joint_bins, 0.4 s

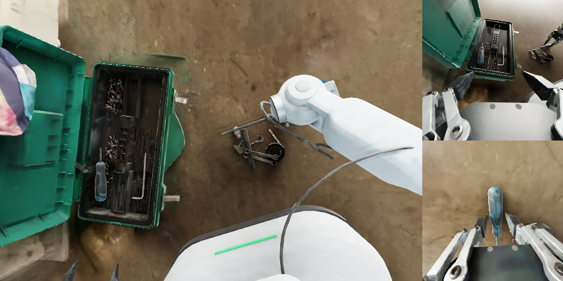R joints -54 56 -14 84 136 32 63, 317 -224 21, 0 0 -100, -100 2 0, 43. L joints 154 -67 -62 -124 -26 -11 23, 127 332 294, 72 -26 -64, -34 -94 0, 101. Camera 284 -100 849, 4 14 -99, -34 -93 -15

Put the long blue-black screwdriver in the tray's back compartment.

128 128 128 128 128 128 129 36 128 128 128 128 128 128 128 255
